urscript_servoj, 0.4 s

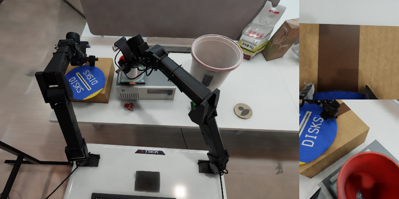R joints 50 124 133 -48 -1 -2, 387 142 273, 48 60 -64, 78 -63 -1, 31. L joints 9 120 108 -52 4 8, 506 386 117, 42 0 -91, 3 -100 1, 57. Camera -186 -9 864, 54 3 -84, 6 -100 1
servoj([0.8722, 2.1635, 2.3290, -0.8398, -0.0226, -0.0335]) # right
rq_move(165) # right
servoj([0.1538, 2.0926, 1.8919, -0.9043, 0.0651, 0.1478]) # left
rq_move(91) # left

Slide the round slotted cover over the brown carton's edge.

rq_move(167) # right
servoj([0.1652, 2.0173, 1.7709, -0.8624, 0.0728, 0.1655]) # left
